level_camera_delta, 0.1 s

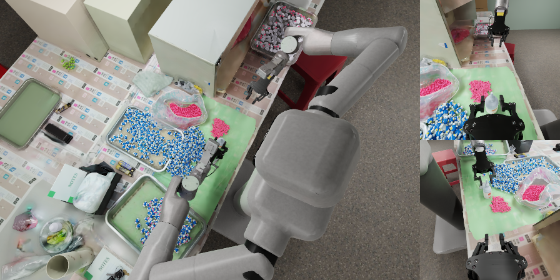R 181 997 488, -51 64 -57, -75 0 67, 26. L 42 1026 300, 45 42 79, 87 -1 -49, 35. Camera 1106, 0 96 29, 100 0 0

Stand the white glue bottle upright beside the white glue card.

R500500500500500500500 L489488483500500500501
